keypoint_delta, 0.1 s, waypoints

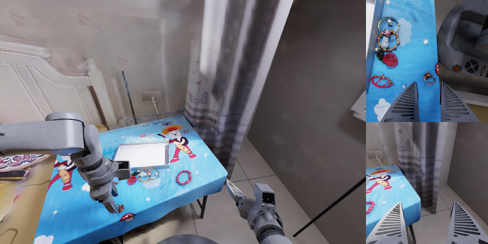R 253 565 342, 12 47 88, 99 0 -13, 119. L -266 595 284, -1 100 1, 31 1 -95, 57. Base. Camera 670, 0 59 81, 100 0 0

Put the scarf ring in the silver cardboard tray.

R500499501505501498496502498 L500508494502499496499499504 B500500500
